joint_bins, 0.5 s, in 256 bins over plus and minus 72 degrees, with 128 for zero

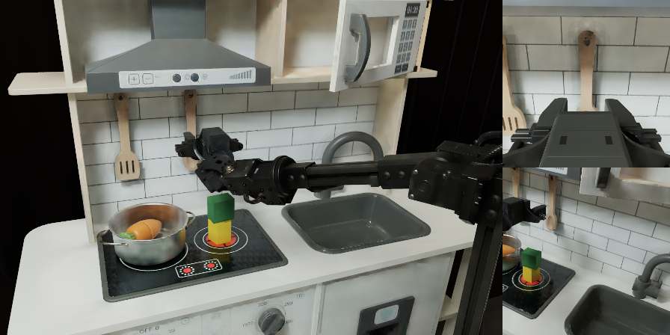R joints 28 2 16 -120 36 124, 421 126 171, 100 -5 1, -5 -100 1, 34. Camera -196 334 391, 83 -40 -38, -42 -91 3

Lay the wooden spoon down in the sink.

125 136 118 127 124 127 168
